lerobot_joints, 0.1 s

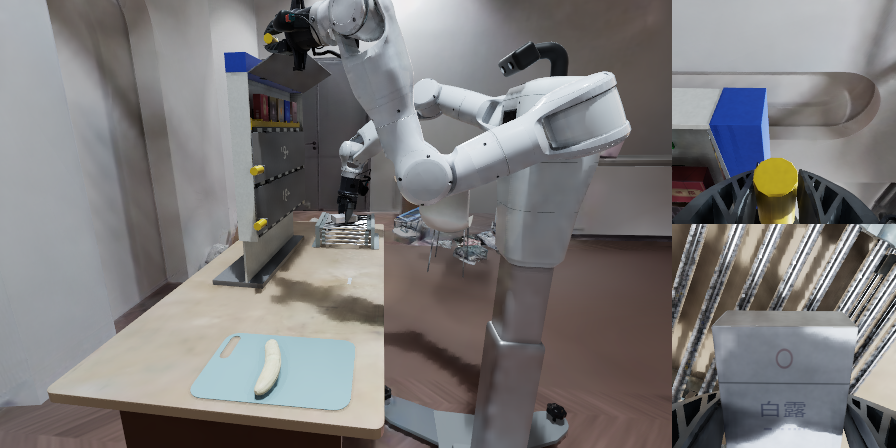R joints 22 -54 -77 -63 -77 -30 -34, 518 -382 114, 15 8 -99, -50 86 0, 55. L joints 25 -91 -94 -95 -118 14 74, 610 90 636, 87 -50 -1, 1 0 100, 20. Camera 317 903 447, 17 -95 -27, -98 -17 0
{"right_j1.pos": 22.1, "right_j2.pos": -54.3, "right_j3.pos": -77.2, "right_j4.pos": -62.9, "right_j5.pos": -76.8, "right_j6.pos": -30.1, "right_j7.pos": -34.1, "right_grip.pos": 62, "left_j1.pos": 25.4, "left_j2.pos": -91.4, "left_j3.pos": -94.4, "left_j4.pos": -95.2, "left_j5.pos": -117.5, "left_j6.pos": 14.5, "left_j7.pos": 73.9, "left_grip.pos": 23}

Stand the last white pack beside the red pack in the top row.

{"right_j1.pos": 30.5, "right_j2.pos": -52.5, "right_j3.pos": -77.3, "right_j4.pos": -71.4, "right_j5.pos": -75.3, "right_j6.pos": -31.7, "right_j7.pos": -29.1, "right_grip.pos": 54, "left_j1.pos": 25.4, "left_j2.pos": -91.4, "left_j3.pos": -94.4, "left_j4.pos": -95.2, "left_j5.pos": -117.5, "left_j6.pos": 14.5, "left_j7.pos": 73.9, "left_grip.pos": 18}
